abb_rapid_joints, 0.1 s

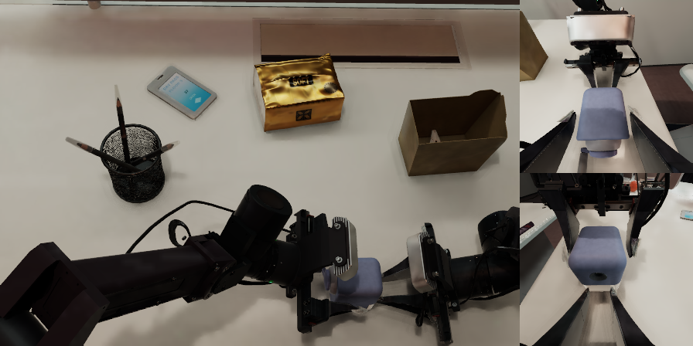R joints -7 126 73 -58 -63 -114, 332 -189 21, -6 90 -42, 100 6 -2, 27. L joints -41 123 76 9 39 30, 330 -132 55, 2 -88 -47, -100 -3 0, 80. Camera 27 4 866, 50 0 -87, 5 -100 3
T_ROB_R: MoveAbsJ [-6.7,126.0,72.9,-57.9,-63.4,-114.0], vmax, fine, tool0;
T_ROB_R: g_MoveTo 26.5;
T_ROB_L: MoveAbsJ [-41.2,123.3,75.8,9.4,38.7,29.5], vmax, fine, tool0;
T_ROB_L: g_MoveTo 79.8;

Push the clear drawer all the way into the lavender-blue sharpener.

T_ROB_R: g_MoveTo 26.0;
T_ROB_L: MoveAbsJ [-41.0,123.3,75.8,8.7,38.5,29.7], vmax, fine, tool0;
T_ROB_L: g_MoveTo 80.3;
